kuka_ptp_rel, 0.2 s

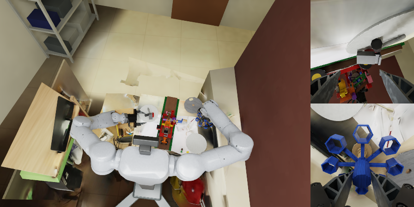R joints 5 -22 -28 -93 -24 -17 59, 432 -392 123, 19 -16 -97, 64 77 0, 27. L joints 31 -42 21 -74 139 36 17, 411 61 55, 25 -89 -38, 94 13 30, 66. Camera -155 -47 1355, 48 3 -88, 10 -99 2

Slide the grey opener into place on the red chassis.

R: GRIP(0.0)
L: PTP_REL {A1 0.05, A2 -0.18, A3 -0.08, A4 0.45, A5 0.00, A6 0.07, A7 -0.34}
L: GRIP(66.9)
